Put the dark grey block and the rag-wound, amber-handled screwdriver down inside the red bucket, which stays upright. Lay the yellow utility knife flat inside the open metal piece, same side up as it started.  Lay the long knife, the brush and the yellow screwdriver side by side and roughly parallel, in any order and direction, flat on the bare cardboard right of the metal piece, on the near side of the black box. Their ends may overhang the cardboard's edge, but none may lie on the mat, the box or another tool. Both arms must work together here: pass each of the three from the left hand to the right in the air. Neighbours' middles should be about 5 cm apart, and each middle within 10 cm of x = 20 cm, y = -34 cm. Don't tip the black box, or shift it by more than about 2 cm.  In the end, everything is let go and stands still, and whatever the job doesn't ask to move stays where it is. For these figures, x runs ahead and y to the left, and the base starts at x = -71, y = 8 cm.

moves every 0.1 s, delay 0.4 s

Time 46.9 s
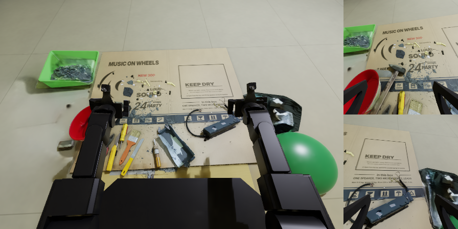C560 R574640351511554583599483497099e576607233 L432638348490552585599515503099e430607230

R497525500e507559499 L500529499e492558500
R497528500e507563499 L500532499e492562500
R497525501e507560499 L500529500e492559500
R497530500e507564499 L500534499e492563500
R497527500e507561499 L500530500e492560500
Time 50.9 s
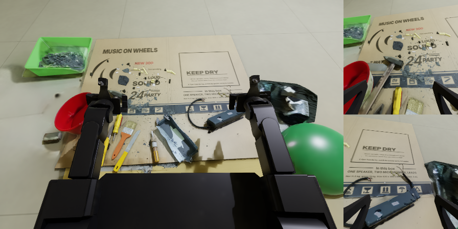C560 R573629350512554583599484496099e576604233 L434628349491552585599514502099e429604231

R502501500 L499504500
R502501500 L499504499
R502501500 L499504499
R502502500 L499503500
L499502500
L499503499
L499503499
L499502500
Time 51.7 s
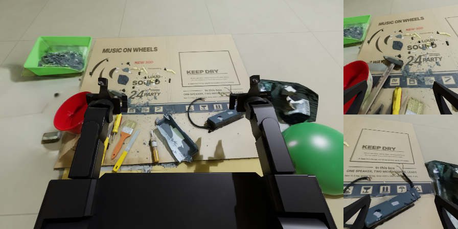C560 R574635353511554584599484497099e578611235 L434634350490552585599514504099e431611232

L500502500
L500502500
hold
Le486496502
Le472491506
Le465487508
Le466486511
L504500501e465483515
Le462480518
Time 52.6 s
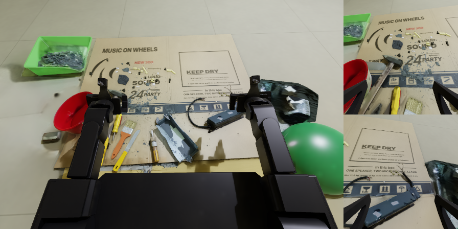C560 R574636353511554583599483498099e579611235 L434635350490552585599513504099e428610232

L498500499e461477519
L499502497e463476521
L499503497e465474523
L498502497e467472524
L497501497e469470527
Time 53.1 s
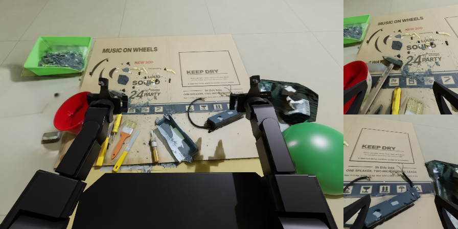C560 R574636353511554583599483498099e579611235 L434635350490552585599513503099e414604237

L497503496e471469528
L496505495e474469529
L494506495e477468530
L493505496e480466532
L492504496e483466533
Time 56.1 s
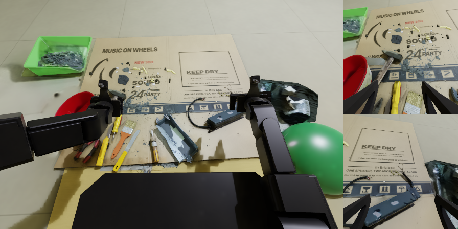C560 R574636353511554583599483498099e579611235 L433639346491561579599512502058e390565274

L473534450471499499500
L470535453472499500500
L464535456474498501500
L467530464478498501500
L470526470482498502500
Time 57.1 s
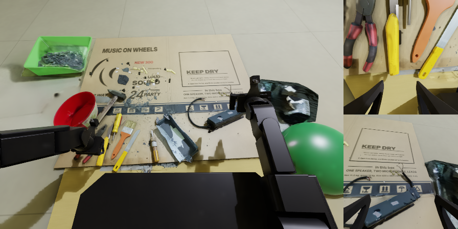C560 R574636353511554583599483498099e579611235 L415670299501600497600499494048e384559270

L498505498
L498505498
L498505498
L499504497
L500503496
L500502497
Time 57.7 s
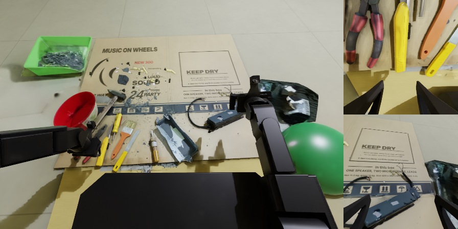C560 R574636353511554583599483498099e579611235 L412671298500600493600500496048e384559270

hold
hold
hold
L501510499
L501518499
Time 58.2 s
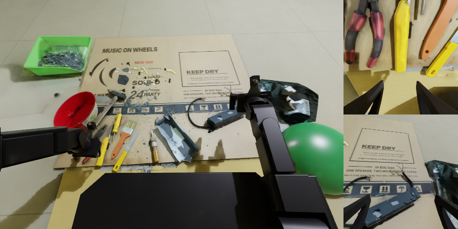C560 R574636353511554583599483498099e579611235 L412672297500600492600500496048e384559270

L500528498499501501500
L498533499
L495529500
L493522499
L492514501
L494512502
L497509502
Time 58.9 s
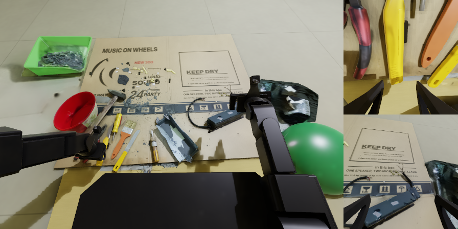C560 R574636353511554583599483498099e579611235 L414683296501600492600499494048e389567272

L498506501
L498502501
L498501501
hold
hold
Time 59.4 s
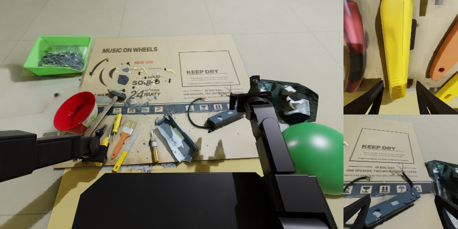C560 R574636353511554583599483498099e579611235 L413689296499600491600500494048e394572273

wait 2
L500501501500500500465
L500500501500500500465
L500500500500500500477
L500500500500500500492
L500500500500500500492
L500500500500500500492
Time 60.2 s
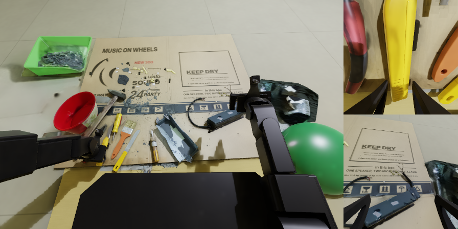C560 R574636353511554583599483498099e579611235 L412690296499600491600500494036e394572273

L500497500
L501494500
L503480501
L507467501
L530470505501495498490
L555479513503490498490
L582489512502491495490
L594493511501492493490
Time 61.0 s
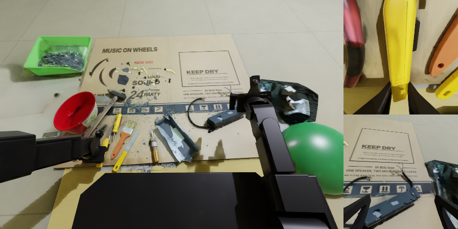C560 R574636353511554583599483498099e579611235 L413687294498599490600501495022e393571272

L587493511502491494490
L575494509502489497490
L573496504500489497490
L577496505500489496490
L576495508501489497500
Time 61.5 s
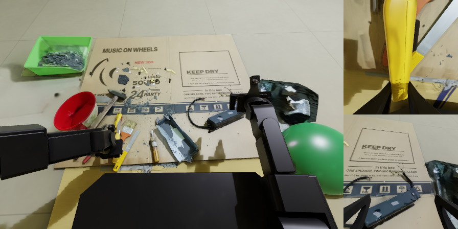C560 R574636353511554583599483498099e579611235 L437679299498600491599503515022e399574276

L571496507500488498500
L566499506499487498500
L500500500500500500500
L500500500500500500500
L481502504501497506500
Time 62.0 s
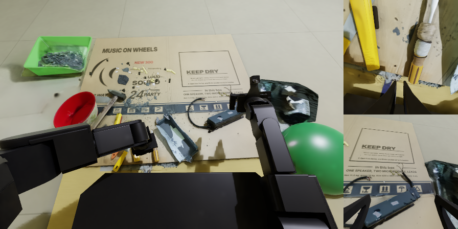C560 R574636353511554583599483498099e579611235 L473676302502600493594500535010e418586280

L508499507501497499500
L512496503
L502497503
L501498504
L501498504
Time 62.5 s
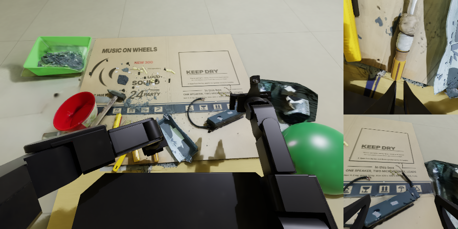C560 R574636353511554583599483498099e579611235 L480677302501600493591502542010e426591279

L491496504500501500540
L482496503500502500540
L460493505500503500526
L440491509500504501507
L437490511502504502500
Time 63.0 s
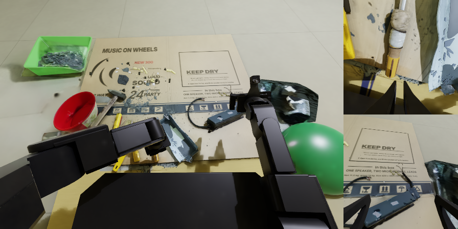C560 R574636353511554583599483498099e579611235 L482676302502600493591501541010e427591279

L448491508501504501500
L470494502500503500500
L481495504
L495497503
L498498503
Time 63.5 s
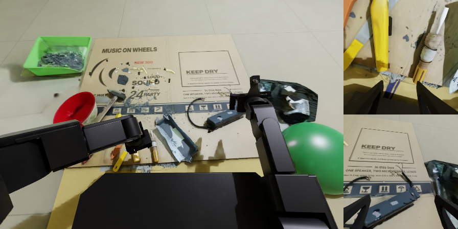C560 R574636353511554583599483498099e579611235 L462673304504600491593500537049e411583279

L499499502
L499499502
L499499502
L499499502
L499499502
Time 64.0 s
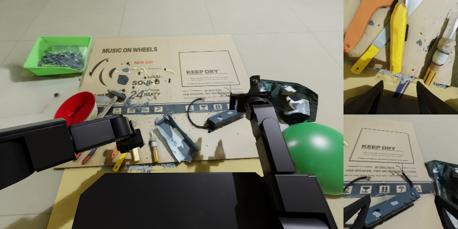C560 R574636353511554583599483498099e579611235 L456672304504600491593500536049e406579278

L499500501
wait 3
L498507501501502500500
L497513501501503501500
L493526499501503502500
L490538500501504503500
L492536497499501503500
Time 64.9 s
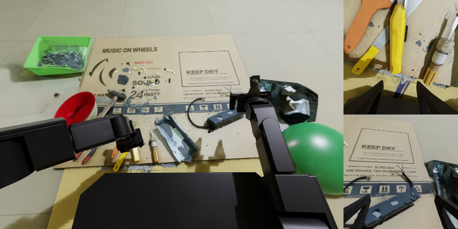C560 R574636353511554583599483498099e579611235 L456672305504600491594500535049e406579279

L497530493498499502500
L498524493
L497521494
L498518494
L499517493
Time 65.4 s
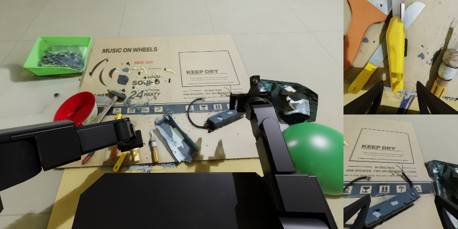C560 R574636353511554583599483498099e579611235 L454680308503600496596498528049e409580280

L499514492
L499512493
L499509494
L501508493
L501507493
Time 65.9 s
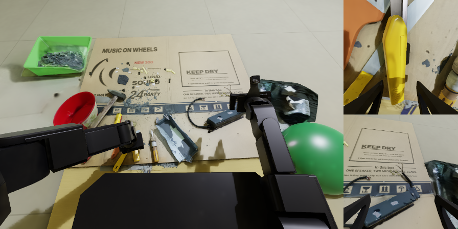C560 R574636353511554583599483498099e579611235 L453687308503600496596499528049e413583279

L501507493
L501507493
L501506494
L500503497
hold
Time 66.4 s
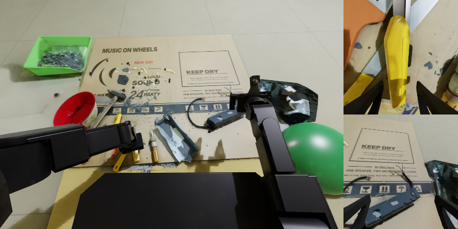C560 R574636353511554583599483498099e579611235 L453688308502600496596499528049e413584279

hold
hold
L500501500500500500464
L500501500500500500464
L500501500500500500477
L500501500500500500491
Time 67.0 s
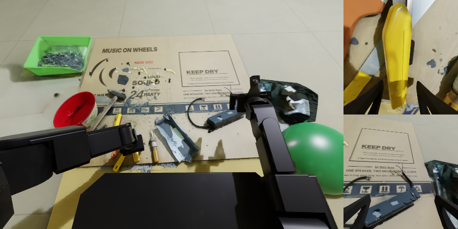C560 R574636353511554583599483498099e579611235 L453689306502600495596500529049e414585279

L500501500500500500491
L500501500500500500491
L500498500
L500495500
L502481500
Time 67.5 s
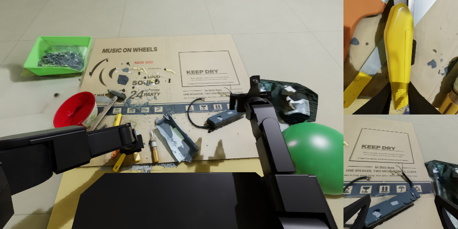C560 R574636353511554583599483498099e579611235 L453689306502600495596500529023e414585279

L504469501
L531469504501497497490
L553474509501493497490
L576480512502492495490
L588484508502492493490
L581487506501490494490
L569492501499489497490
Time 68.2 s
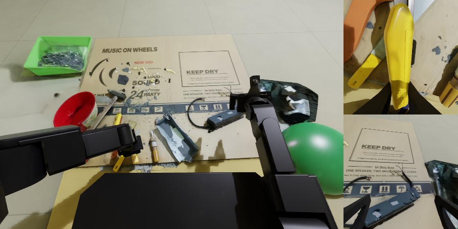C560 R574636353511554583599483498099e579611235 L452684302497600492595505532023e411583278

L561496501498489498490
L559495503498489498490
L548495503498490498490
L540497501498491498490
L523500501499494500490
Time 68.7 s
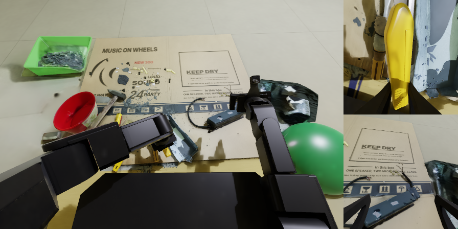C560 R574636353511554583599483498099e579611235 L492676308503600496588500548023e436593280

L513501500499496500490
L504500501
hold
L499500502
L499500502
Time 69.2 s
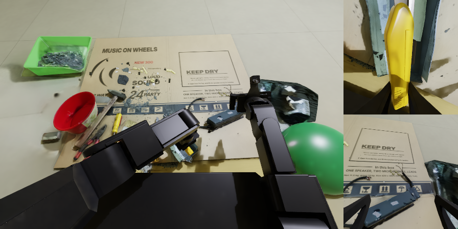C560 R574636353511554583599483498099e579611235 L512674308506600495581499559023e454597279

L499499502
L499499502
hold
hold
hold
L500507502
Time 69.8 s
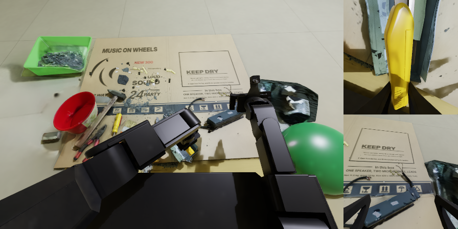C560 R574636353511554583599483498099e579611235 L513674308505600494580499560023e456597279

L500514502
L497523500
L499527499
L499523498
L497518498
L497514499
L498511499
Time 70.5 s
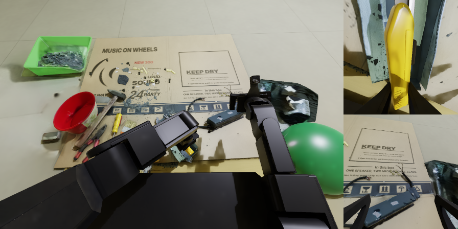C560 R574636353511554583599483498099e579611235 L513680310507600495579497561023e457597279

L500507499
L499506499
L499505499
L499504500
L499502501e502497505
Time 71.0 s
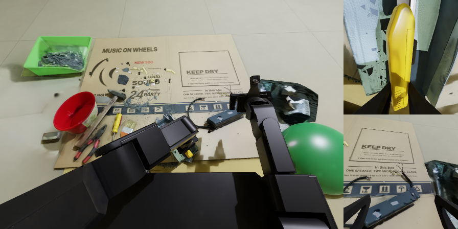C560 R574636353511554583599483498099e579611235 L513687309506600494579499561023e461597279

L499502501
L497503500
L496503500
L496503500
L496503500
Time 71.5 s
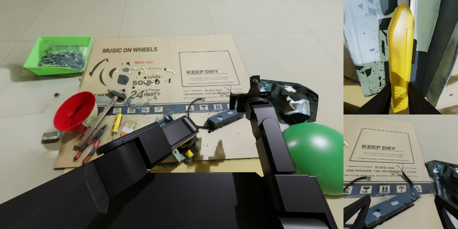C560 R574636353511554583599483498099e579611235 L513687309506600494579499561023e462596280

L497502500
L498502500
L498502500
L497502499
L497502500
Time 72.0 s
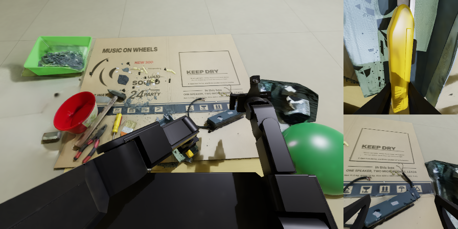C560 R574636353511554583599483498099e579611235 L514687309506600494580499560023e463596280

L498502500
L498502500
L497502499
L497502499499499501514
L498502500499499500511
L498502500500499500508
hold
L504498500
L504498501
L504495501
L503492500
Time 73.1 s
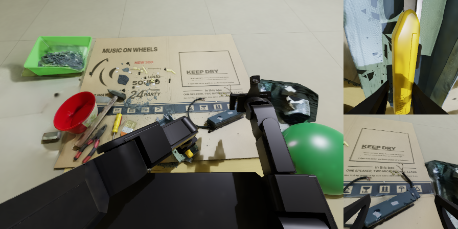C560 R574636353511554583599483498099e579611235 L512688309504600494579500561032e463596280

L501478502500502499500
L494467503
L469473511501511498510
L449484515501520496510
L424492522503524502506
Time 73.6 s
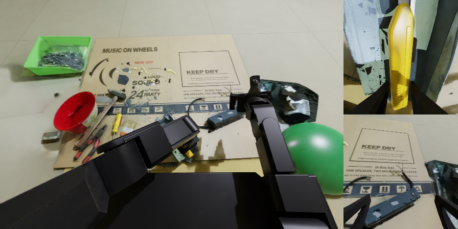C560 R574636353511554583599483498099e579611235 L513686308504600493580501560032e461595281

L421492522502523503500
L430492516502524501500
L433493513501524501500
L429494512500523502500
L427494515500523502500
